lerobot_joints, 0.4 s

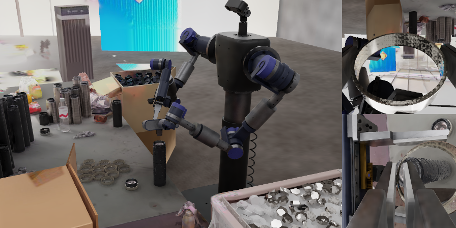R joints 132 -95 -109 -105 22 100 63, 427 37 327, 43 56 -71, -7 -76 -64, 6. L joints 58 108 -97 -95 -52 99 -122, 423 26 294, -9 -94 -34, 100 -10 0, 69. Camera 939 1675 974, -32 -88 -34, -94 34 0
{"right_j1.pos": 132.3, "right_j2.pos": -95.0, "right_j3.pos": -108.8, "right_j4.pos": -105.2, "right_j5.pos": 21.7, "right_j6.pos": 99.9, "right_j7.pos": 63.2, "right_grip.pos": 7, "left_j1.pos": 58.3, "left_j2.pos": 108.0, "left_j3.pos": -96.9, "left_j4.pos": -94.7, "left_j5.pos": -51.8, "left_j6.pos": 99.3, "left_j7.pos": -122.3, "left_grip.pos": 76}

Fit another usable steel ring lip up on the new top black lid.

{"right_j1.pos": 132.3, "right_j2.pos": -95.0, "right_j3.pos": -108.8, "right_j4.pos": -105.2, "right_j5.pos": 21.7, "right_j6.pos": 99.9, "right_j7.pos": 63.2, "right_grip.pos": 3, "left_j1.pos": 58.3, "left_j2.pos": 108.0, "left_j3.pos": -96.9, "left_j4.pos": -94.7, "left_j5.pos": -51.8, "left_j6.pos": 99.4, "left_j7.pos": -122.4, "left_grip.pos": 69}
